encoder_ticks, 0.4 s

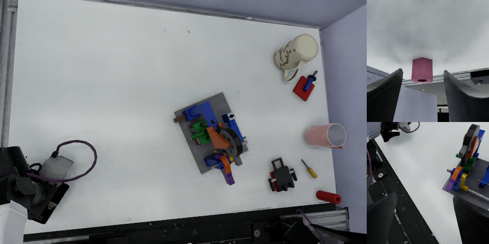R joints 37 25 59 -47 -21 4, 94 -155 320, 50 84 -21, 83 -54 -15, 76. L joints 28 91 48 -56 -12 55, 139 451 21, -21 11 -97, -46 -89 0, 55. Camera 297 199 700, 12 -23 -97, -2 -97 23
2470,2327,2714,1510,1806,2095,76,2365,3079,2595,1412,1917,2668,55

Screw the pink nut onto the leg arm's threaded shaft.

2470,2327,2714,1510,1806,2095,76,2366,3079,2593,1418,1917,2669,52
